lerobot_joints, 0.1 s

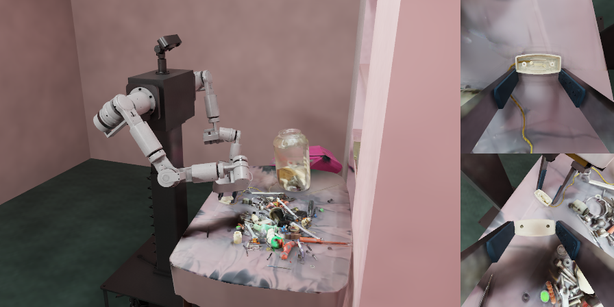R joints -51 84 65 -63 59 106 -98, 359 -109 97, -36 50 -79, 82 58 -1, 60. L joints -105 -104 152 -89 -18 93 36, 309 25 15, -7 -31 -95, -98 22 0, 61. Camera 950 -1676 919, -32 88 -34, 94 34 0
{"right_j1.pos": -51.1, "right_j2.pos": 83.5, "right_j3.pos": 65.0, "right_j4.pos": -63.3, "right_j5.pos": 58.6, "right_j6.pos": 106.3, "right_j7.pos": -97.8, "right_grip.pos": 64, "left_j1.pos": -105.2, "left_j2.pos": -104.0, "left_j3.pos": 151.9, "left_j4.pos": -88.6, "left_j5.pos": -18.4, "left_j6.pos": 93.1, "left_j7.pos": 35.5, "left_grip.pos": 65}

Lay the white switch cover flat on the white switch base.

{"right_j1.pos": -51.0, "right_j2.pos": 83.3, "right_j3.pos": 65.3, "right_j4.pos": -64.4, "right_j5.pos": 59.0, "right_j6.pos": 106.8, "right_j7.pos": -96.6, "right_grip.pos": 59, "left_j1.pos": -105.2, "left_j2.pos": -104.0, "left_j3.pos": 151.9, "left_j4.pos": -88.6, "left_j5.pos": -18.4, "left_j6.pos": 93.1, "left_j7.pos": 35.5, "left_grip.pos": 62}
